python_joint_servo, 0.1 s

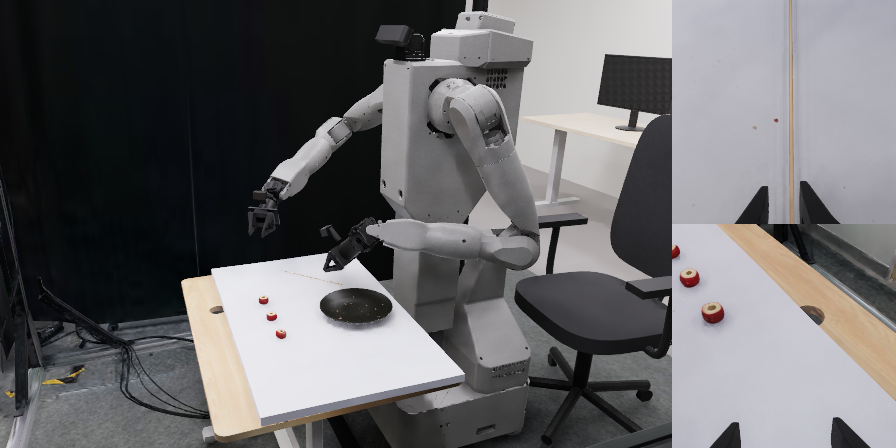R joints -24 -64 56 104 -50 -1 20, 539 -175 135, 49 78 -38, 85 -53 1, 41. L joints -25 11 -23 -123 -25 46 34, 351 -8 51, 48 -51 -71, -75 -67 -2, 14. Camera 872 1497 780, -32 -88 -34, -94 34 0
right.servo_j([-0.417, -1.125, 0.973, 1.811, -0.866, -0.018, 0.341])
right.gripper.move(0.041)
left.servo_j([-0.433, 0.199, -0.399, -2.139, -0.433, 0.796, 0.588])
left.gripper.move(0.014)

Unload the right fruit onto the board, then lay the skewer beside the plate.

left.servo_j([-0.453, 0.214, -0.390, -2.192, -0.427, 0.813, 0.607])
left.gripper.move(0.015)
